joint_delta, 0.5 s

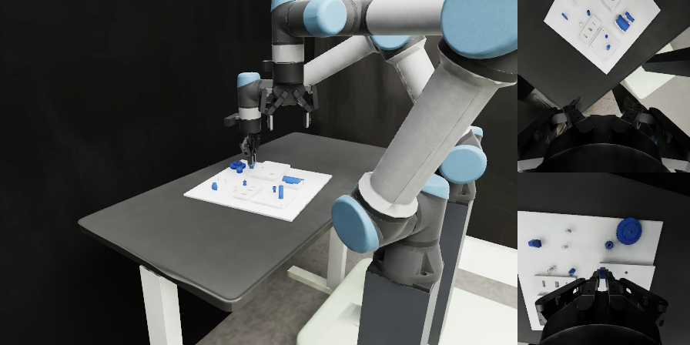R joints -168 -57 88 -120 -91 1, 618 19 71, -2 -2 -100, 19 -98 2, 11. L joints -203 -116 117 -89 -90 19, 326 254 288, -4 1 -100, -67 -74 2, 85. Camera -154 1055 527, 54 -76 -37, -81 -58 0

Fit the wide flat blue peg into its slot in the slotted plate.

R538493505507492545489
